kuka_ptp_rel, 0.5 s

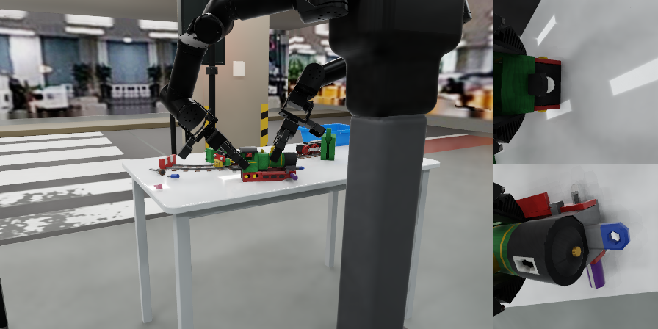R joints 110 -172 -76 -79 88 -40 -1, 311 170 63, -16 57 -81, -87 30 39, 57. L joints 99 135 26 -57 -125 54 45, 345 264 53, -24 -67 -70, 94 -34 0, 62. Camera -729 828 344, 86 -46 -23, -47 -88 0

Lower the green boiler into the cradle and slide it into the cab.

R: PTP_REL {A1 -1.05, A2 1.79, A3 -0.54, A4 -2.32, A5 -0.75, A6 -0.73, A7 0.48}
R: GRIP(59.6)
L: PTP_REL {A1 0.01, A2 0.01, A3 0.02, A4 -0.08, A5 -0.01, A6 -0.02, A7 0.00}
L: GRIP(20.4)
